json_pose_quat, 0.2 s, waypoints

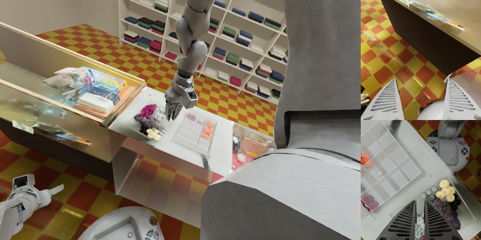R 444 -342 84, -1 -1 -100, -3 100 -1, 20. L 438 223 -247, 49 0 -87, -2 -100 -1, 119. Base. Head -34 51. Camera 60 -12 586, 50 -52 -70, -48 -83 27
{"right": {"position": [0.444, -0.342, 0.084], "rotation": [0.006, 0.013, -1.000, 0.003], "gripper": 0.020}, "left": {"position": [0.438, 0.223, -0.247], "rotation": [0.001, -0.968, 0.008, -0.252], "gripper": 0.119}, "base": [0.000, 0.000, 0.000], "head": [-0.588, 0.898]}

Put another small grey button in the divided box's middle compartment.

{"right": {"position": [0.452, -0.331, 0.086], "rotation": [0.000, 0.042, -0.999, 0.003], "gripper": 0.021}, "base": [0.000, 0.000, 0.001], "head": [-0.586, 0.896]}
